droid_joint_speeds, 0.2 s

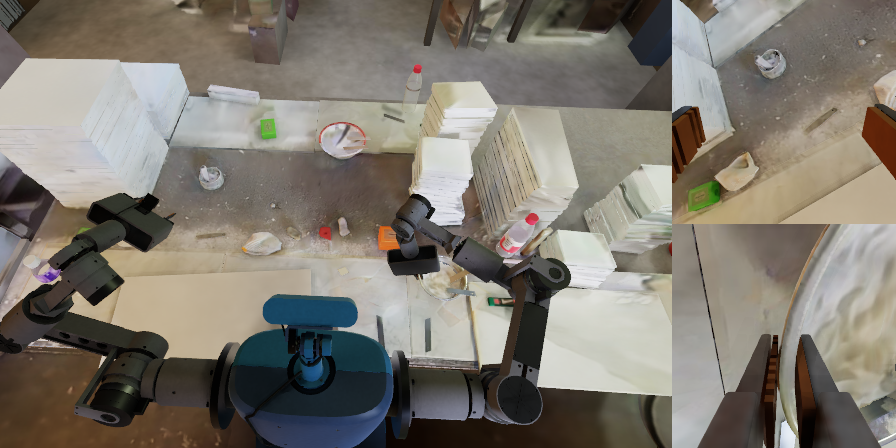R joints 21 70 -76 86 112 55, 358 -295 68, -1 -34 -94, -1 -94 34, 6. L joints -78 23 -116 -102 101 -18, 370 403 371, 77 0 -64, -35 -84 -41, 68. Camera -103 -46 1084, 53 2 -85, 4 -100 1

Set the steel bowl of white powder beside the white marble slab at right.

[-0.06, -0.17, -0.14, -0.07, -0.04, -0.03, 1.00, 0.00, 0.00, 0.00, 0.00, 0.00, 0.00, 0.00]
